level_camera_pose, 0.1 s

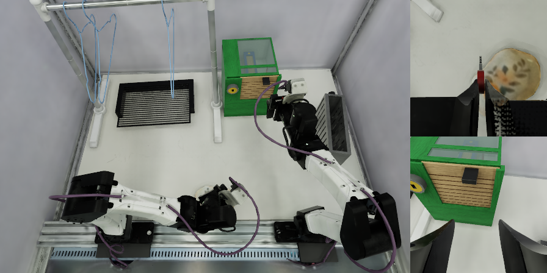R 216 739 565, -15 13 98, 99 2 15, 56. L 2 883 293, 39 55 74, 59 47 -66, 8. Camera 980, -4 87 50, 100 4 0
R554685391485513598599502515056 L501721323539555574559547434008

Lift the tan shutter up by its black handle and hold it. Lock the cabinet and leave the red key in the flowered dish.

R554684391485512598599502515056 L497725321538558572556548432000
